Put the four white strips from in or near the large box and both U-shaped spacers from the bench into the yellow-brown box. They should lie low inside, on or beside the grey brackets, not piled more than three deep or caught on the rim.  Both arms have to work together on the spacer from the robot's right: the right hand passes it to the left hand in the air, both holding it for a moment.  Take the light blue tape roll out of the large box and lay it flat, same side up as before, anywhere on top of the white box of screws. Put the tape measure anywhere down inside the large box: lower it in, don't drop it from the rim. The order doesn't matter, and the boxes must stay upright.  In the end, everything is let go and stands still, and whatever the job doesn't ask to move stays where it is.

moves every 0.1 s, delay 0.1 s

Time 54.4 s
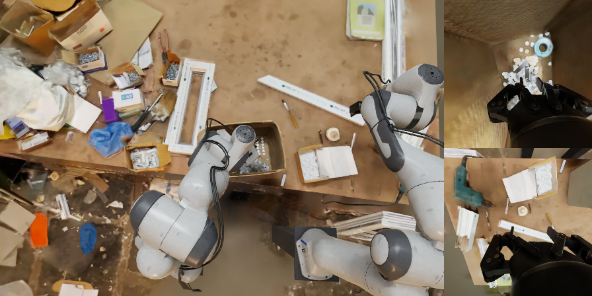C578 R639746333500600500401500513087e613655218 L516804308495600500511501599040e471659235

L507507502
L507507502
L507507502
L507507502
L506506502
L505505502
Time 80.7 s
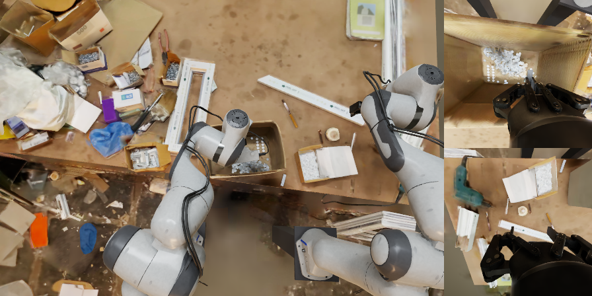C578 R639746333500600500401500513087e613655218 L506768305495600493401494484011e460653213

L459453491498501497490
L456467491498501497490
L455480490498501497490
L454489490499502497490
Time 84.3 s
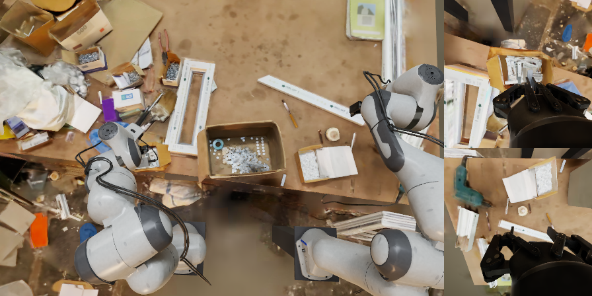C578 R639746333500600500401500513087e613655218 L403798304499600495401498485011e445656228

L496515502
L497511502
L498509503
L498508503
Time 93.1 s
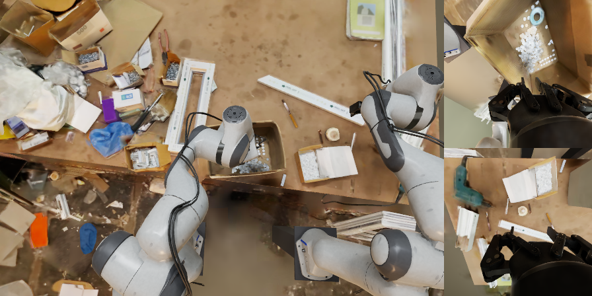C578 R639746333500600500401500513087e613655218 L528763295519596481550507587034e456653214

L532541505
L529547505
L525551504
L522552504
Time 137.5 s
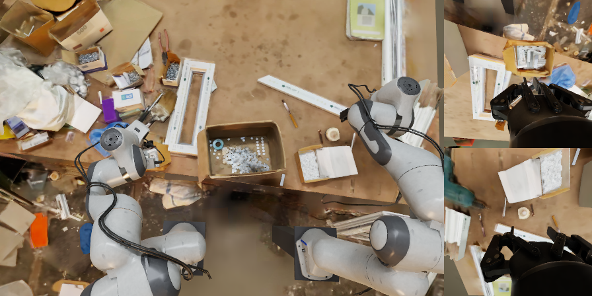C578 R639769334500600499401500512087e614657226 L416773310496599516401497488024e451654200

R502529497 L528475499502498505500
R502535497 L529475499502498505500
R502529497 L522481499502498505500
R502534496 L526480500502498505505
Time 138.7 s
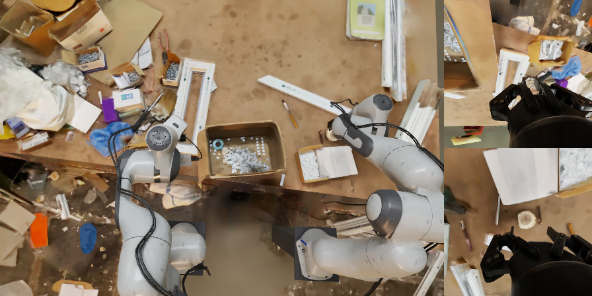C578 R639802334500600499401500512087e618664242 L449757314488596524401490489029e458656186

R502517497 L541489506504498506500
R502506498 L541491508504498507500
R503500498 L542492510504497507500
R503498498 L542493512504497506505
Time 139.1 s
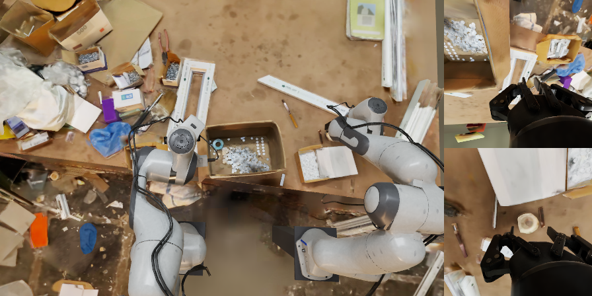C578 R639807333500600499401500512087e619667246 L462756314485595527401487489029e460657185

R502498498 L544495513504498506505
R502498498 L544497515503498506505
R502498498 L546498516503498506500
R502498498 L547500516503498505500
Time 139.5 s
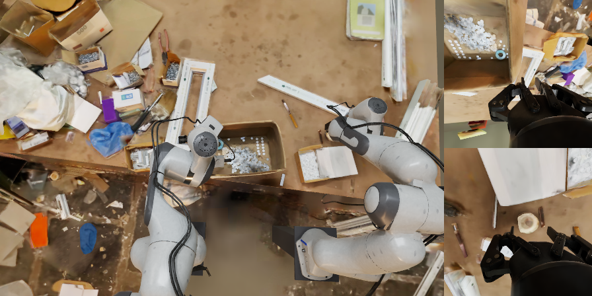C578 R639807333500600499401500512087e619667246 L475755316481593531402483489034e463657186

R502498498 L547501517503498505500
R502498497 L546506516503498505500
R501498497 L545510517503497505500
R500499497 L540519517503497504500
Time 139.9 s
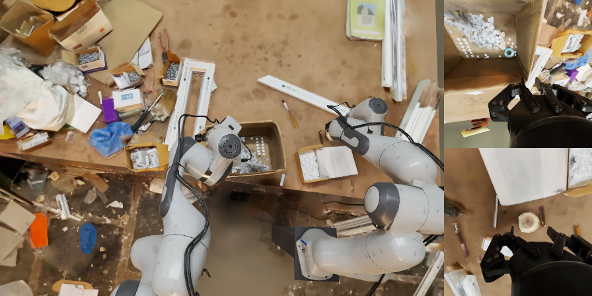C578 R640807334500600499401500513087e619667246 L489756317477591534403480489034e465656191

R499499497 L536526517502497503500
R499499497 L529535517501497501500
R499499496 L525541517
R499499496 L518546517
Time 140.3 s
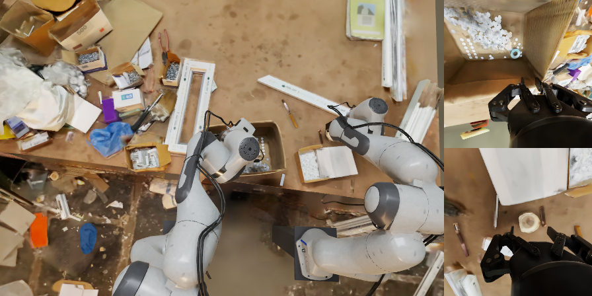C578 R640807334500600500401500513087e619667246 L497764318473590534404476488034e467655200

R499499497 L514548515
R498498497 L511549514
R498498497 L510550512501499497500
R498498497 L510550511501499497500
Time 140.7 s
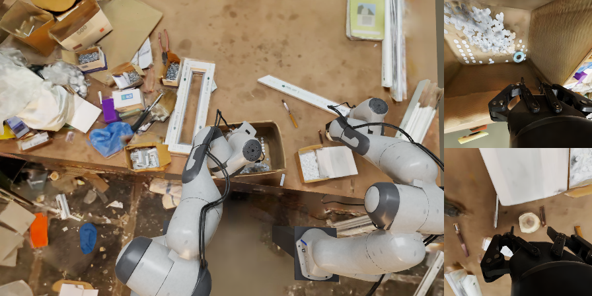C578 R640807334500600500401500513087e619667246 L498778319472590534404474487034e467654213

R498498497 L511550510501499496500
R498498497 L513536510501499495500
R498498497 L514532511501499495500
R498498498 L514527512502499495500
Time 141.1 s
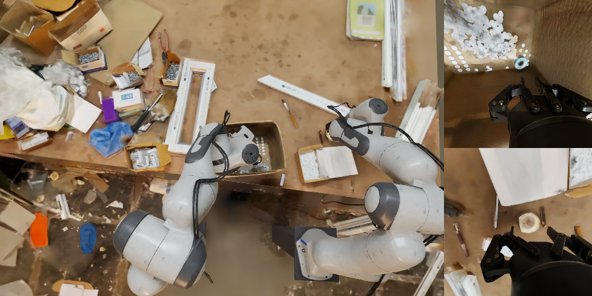C578 R640807333500600500401500513087e619666246 L498791319471590533404474488034e464656226

R499498499 L513525512502499496500
L511521511502499496500
L509519511501499496500
L507515512502498496500
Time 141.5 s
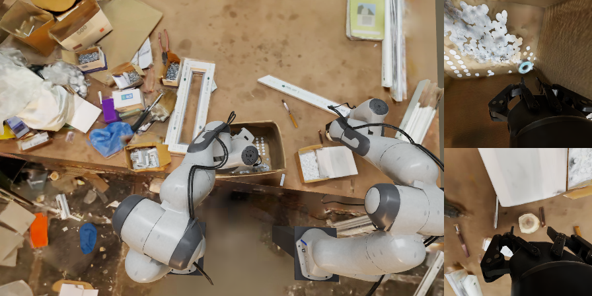C578 R640806333500600500401500513087e619666245 L499797319472590534404475488034e462658235

L507513512502498497500
L508511511502498497500
L509510510502499497500
L509510510502499498500
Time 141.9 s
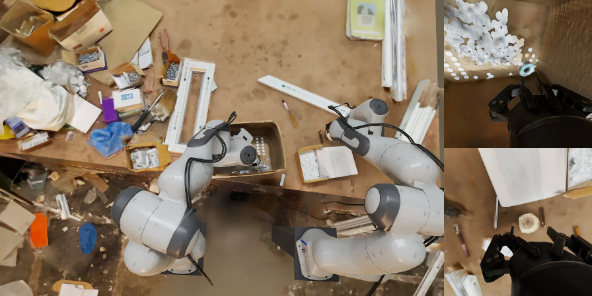C578 R640806333500600500401500513087e619666245 L499801319473590533404476488034e460659240

L508510510503499498500
L508507510503498498500
L508504510503498498500
L508501510503498498500
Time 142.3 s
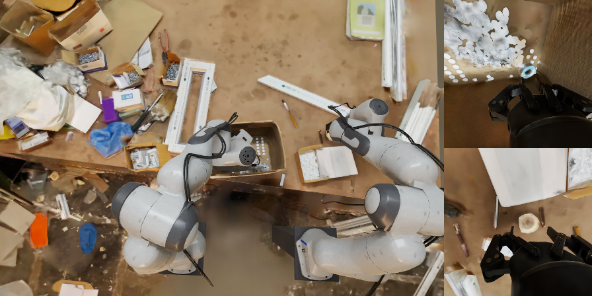C578 R640806333500600500401500513087e618666245 L499804319474591533404476488034e460660242

L508499510503499498500
L508499510503499498500
L508499510503499499500
L508499510503499498500
L508499510503499498500
L507499510503499498500
L507499509503499498500
L507499509502499498500
L508499509502499498500
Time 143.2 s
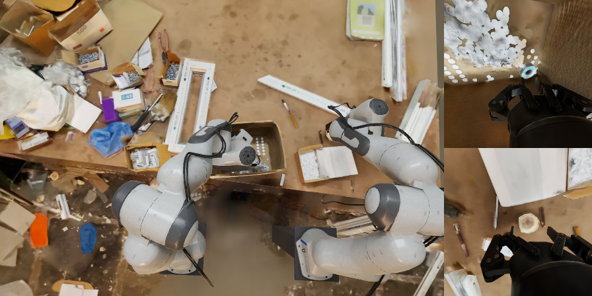C578 R640806333500600500401500513087e618666245 L499804320474590534404476488034e459661243

L508499509502499498500
L508499509502499498500
L508499509502499498500
L508499509502499498500
L507499508502499498500
L505500505
L503501502
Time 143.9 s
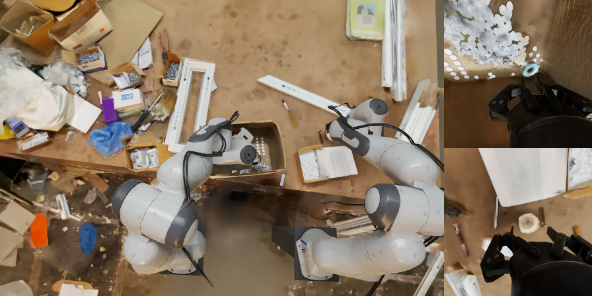C578 R640806333500600500401500513087e618666245 L500803322475590535403478487034e459661244

hold
hold
hold
hold
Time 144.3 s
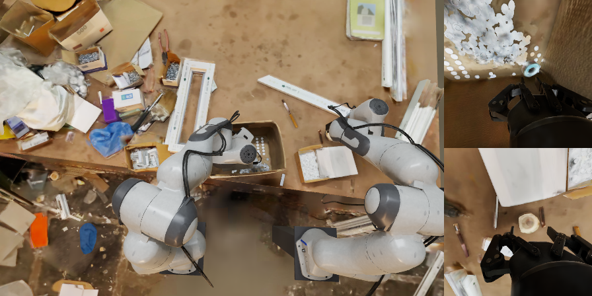C578 R640806333500600500401500513087e618666245 L501804322475590534403478487034e459661245

hold
R498511501 L499508502501499500500
R497519502 L497515503
R496525503 L497521503500498500500
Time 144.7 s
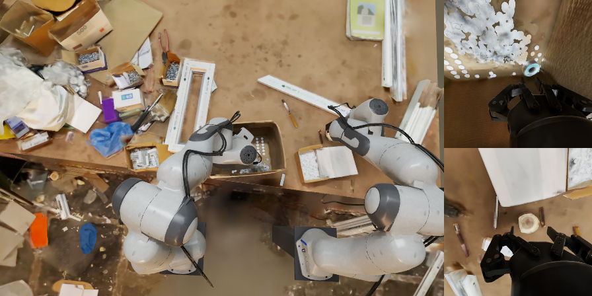C578 R639807333500600500401500512087e618667246 L500805322475590536403478486034e459662246

R497528504 L498524502
R498527504 L499522501
R500523504 L500519501
R500517505 L501513501
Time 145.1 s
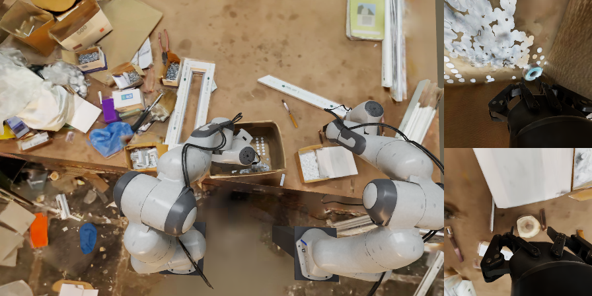C578 R638813332500600499401500512087e619669249 L500811322474590535404478485034e458665251

R501514505 L501511502
R501513506 L500509502
R501513506 L500508502
R501513506 L500508501
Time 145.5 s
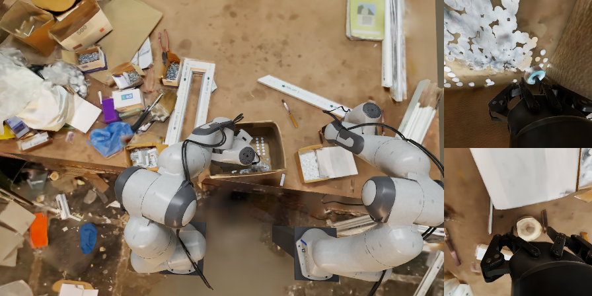C578 R638816332500600499401500512087e619670250 L500814322474590535403478485034e458667254

R501513506 L500508501
R501512506 L499506500
R501510506 L499505500
R501508507 L499503500
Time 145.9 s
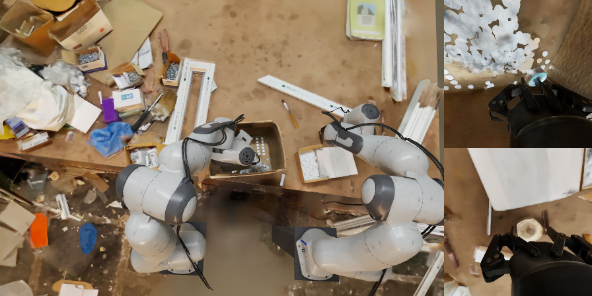C578 R638818332500600499401500512087e619671251 L500816322474590535404478485034e458668256

R501507507
R501506507501501500460 L500501501500500501465
R501506507501501500460 L500500500500500501465
R501506506501501500460 L500500500500500500468
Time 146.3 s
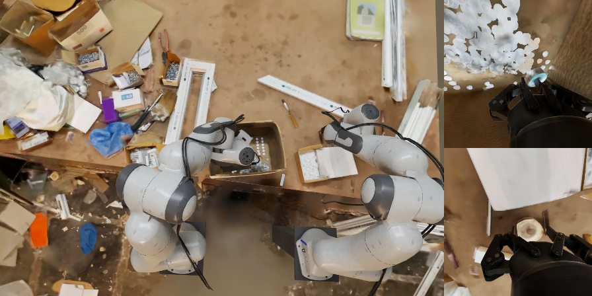C578 R638818332500600499401500512075e619671252 L500816323474590535404478485027e458668256

R501506506501501500460 L501501499500500500473
R500506506501501500460 L500501499500500500473
R500506506501501500460 L500501499500500500473
R500506506501501500460
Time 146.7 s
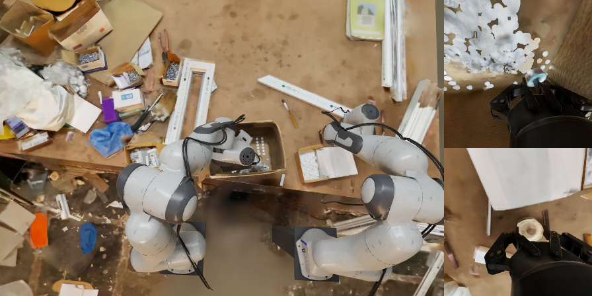C578 R638818332500600499401500512065e619671252 L500816323474590535404478485026e458668256

R500506506
R500506506
R500506506
R500506505
R500506504
R500506503
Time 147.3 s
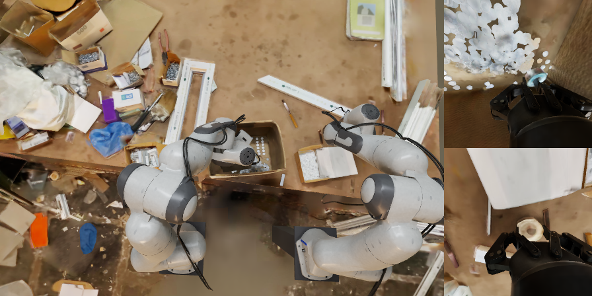C578 R639818333500600500401500513065e619671252 L500816323474590535404478485026e458668256

R500506502
R499506501
R499506501
R499506501
R499506501
R499506501
R498491501 L500486497499500499490
R497475501 L501472495
R489454498499508500490 L502448493497500499490
R480434494499516500490 L502425492
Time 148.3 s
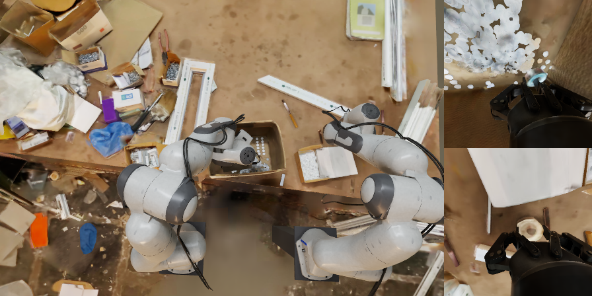C578 R639816335500600502401500514065e618670250 L501814322474591533404479484026e459666252

R466422487498522500490 L498409493
R472435484498517500490 L492426494502502502490
R466437477498519500490 L487426492502502503490
R460445471498522500490 L486427490501502503490
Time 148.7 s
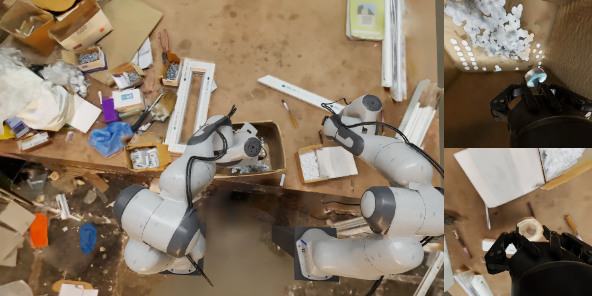C578 R629799337500600502405499532065e614664242 L504792323476592532403480484026e462658234

R452445467497526500490 L487421491500502503490
R444444466497527500490 L486414494502502503490
R441442465498528499490 L487411493503502504490
R441442465498528499490 L487410493502502504490
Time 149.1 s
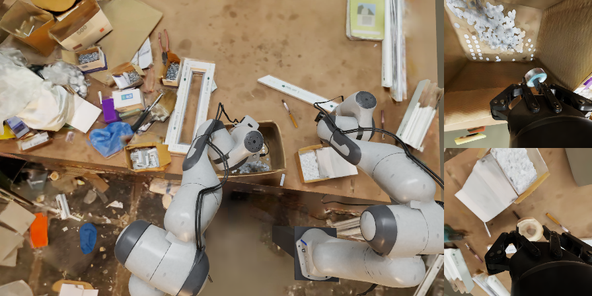C578 R613786333499600502417498556065e610659231 L503771323476592532403480484026e467655214

R443443464498529499490 L487411495501502503490
R452449466498526498490 L483430499
R460455468498523498490 L479450502
R466460470498521498490 L475468503497502501490
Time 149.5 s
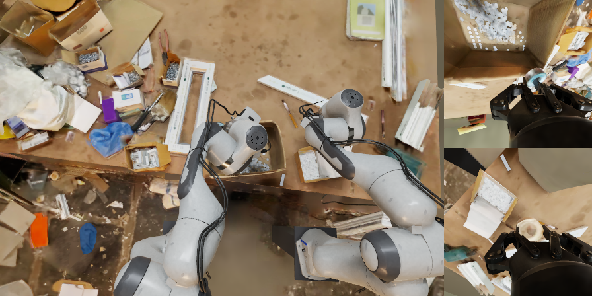C578 R595773329498600502434498575065e607655221 L499747324474590536404478483026e468655199

R481471474498515498490 L481484501496502500490
R480472475498515498490 L479492504496502500490
R477472476498516499490 L475495507497502500490
R480474477497514499490 L477496506497502500490
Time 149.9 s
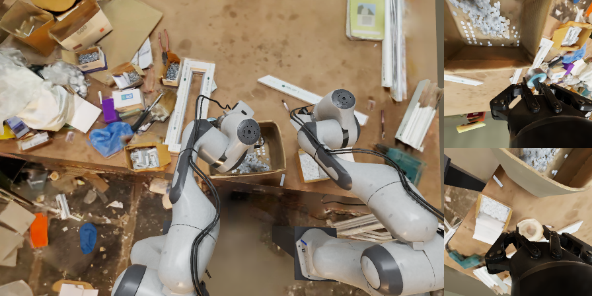C578 R586766325499600502447498585065e606654215 L492743327473590535404478483026e467655197

R474472477497514499490 L470498510497502500490
R472470478498516499490 L465499514
R467470478498518498490 L459500519
R463470477498518498490 L457502522
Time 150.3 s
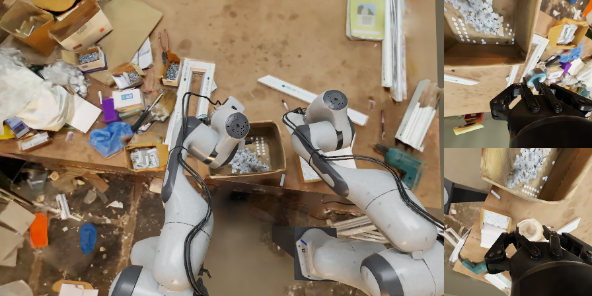C578 R576761322498600502460498592065e605654212 L483742330473590534404478483026e466655198

R462472477498518498490 L456503524
R462474477498519498490 L456504524
R463478477497519498490 L456505525
R463480478497519498490 L457505526500503501490
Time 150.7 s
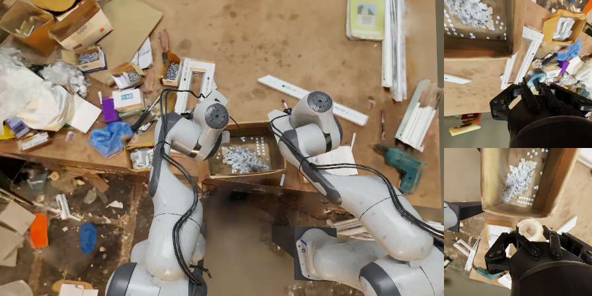C578 R562756319499600502477498597065e603654210 L470743336474591533404478483026e464654202

R462484478497519498490 L457506527
R461486479498520498490 L456507527500503501490
R461489480498519498490 L457507527500503501490
R462494482497519498490 L457509527500503501490
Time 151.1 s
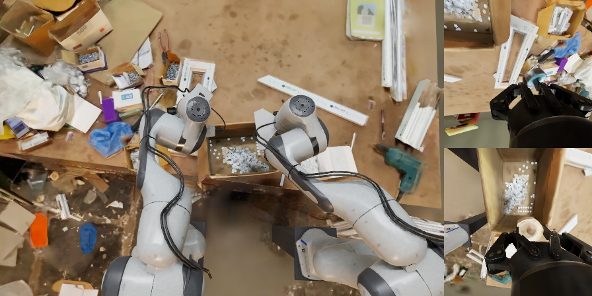C578 R548753314498600503495497600065e601654209 L457745342474590534404479482026e462653207

R464498483497519498490 L457510528500503501490
R466501485497518498490 L457510527499503501490
R469507487497515498490 L457512527499503501490
R472512489497512498490 L457513528499503501490
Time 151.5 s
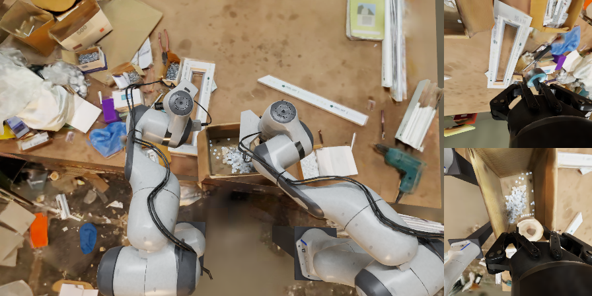C578 R536754310498600502511499599065e599654212 L445749348473590534404478482026e459653214

R475515491498509498490 L458514528500503500490
R479523494499506498490 L458515528500503500490
R481530495500504498490 L457516528500503501490
R484534496500502497490 L457516527500503501490
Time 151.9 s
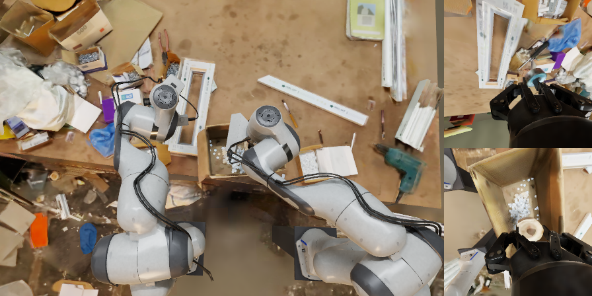C578 R527761307497600499518501598065e597655217 L433753355474590534404479482026e455654223

R491540498501501496490 L457516527500503501490
R498544498501501496490 L457516528500503501490
R503545499502501497490 L457516528500503501490
R506546499502501497490 L457516528500503500490
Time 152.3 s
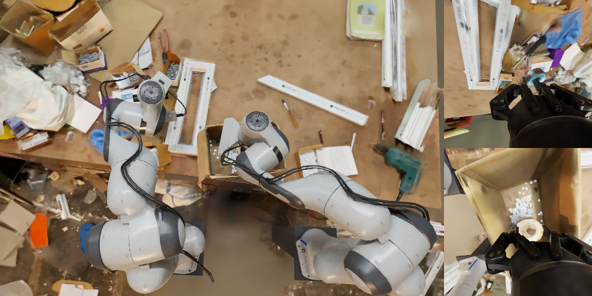C578 R522774307497600498519502598065e594658224 L421759360473590534404478482026e450656231

R508546499502500497490 L456517528500503500490
R508544498502500496490 L456516528500503500490
R508544498502500496490 L456517528500503501490
R508544499502500497490 L457518528500503501490
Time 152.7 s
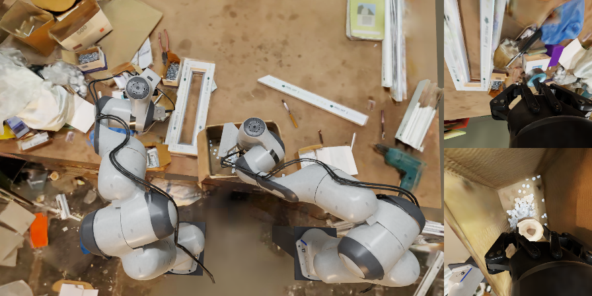C578 R522789307498600498520502598065e592661232 L409764366474591533404479482026e444660239

R508544500502500497490 L458519528501503501490
R508545500502499497490 L460523527501503500490
R508545501502499497490 L461527526501503500490
R507544500501499497490 L462529524501503500490
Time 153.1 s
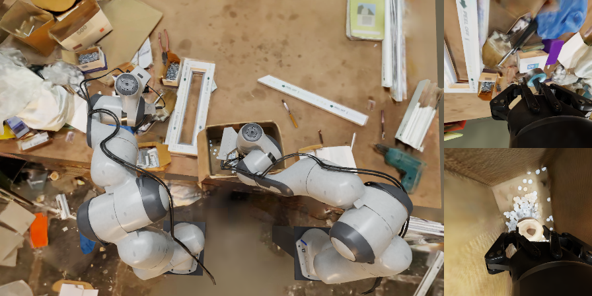C578 R523803306498600499520502598065e589665240 L398771372474590534404479482026e438665247

R506537500 L467534522501503501490
R506530501 L472537520501503501490
R505521502502500498490 L477536517501503501490
R504512504503500498490e490504501 L483528514
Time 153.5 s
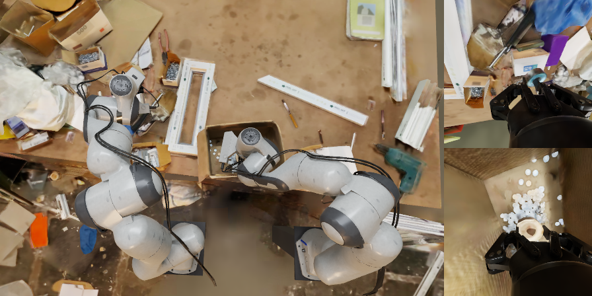C578 R524816305498600498520503598065e586670246 L391782376474590534404478484026e433670255

R503503504503499498490e491501496 L487522512
R504503503502499497490 L490517510
R505502501 L492514509
R506503501 L493512507
